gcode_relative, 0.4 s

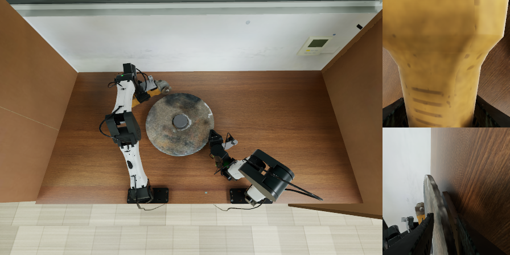R 306 -74 65, 92 16 -35, -33 -12 -93, 28. L 546 311 66, 32 -9 -94, -82 -52 -23, 61. Camera 10 31 897, 37 1 -93, 0 -100 -1

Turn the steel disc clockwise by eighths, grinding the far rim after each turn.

T1 G91 G1 X15.6 Y2.3 Z2.7 A1.1 B0.6 C10.6 S61.6
T2 G91 G1 X-0.1 Y-0.5 Z0.4 A0.3 B-0.2 C0.1 S19.6
